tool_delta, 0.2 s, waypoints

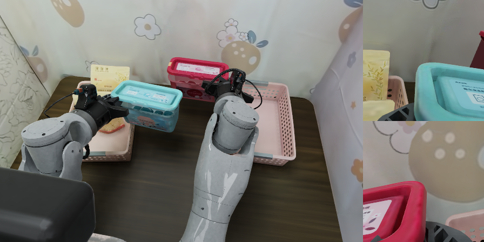R 124 534 508, 8 36 93, 94 28 -19, 3. L -184 513 430, 30 41 86, 95 -17 -25, 2. Camera 703, -1 83 56, 100 2 0

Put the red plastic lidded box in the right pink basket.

R529532483499508503497 L500500500500500500498
